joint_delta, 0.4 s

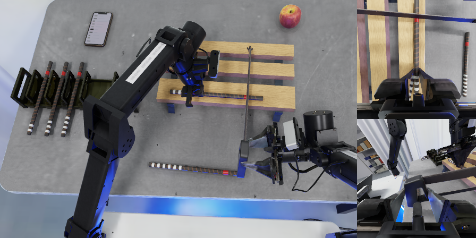R joints 10 86 30 0 -73 -36, 224 -91 115, -2 97 -25, 95 -6 -32, 57. L joints -27 138 130 -75 15 66, 419 28 84, -4 -29 -96, -100 8 1, 12. Camera -16 0 863, 41 10 -91, 5 -99 -9

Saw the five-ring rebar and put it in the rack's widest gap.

R561329342620538657459 L500500500500500500488
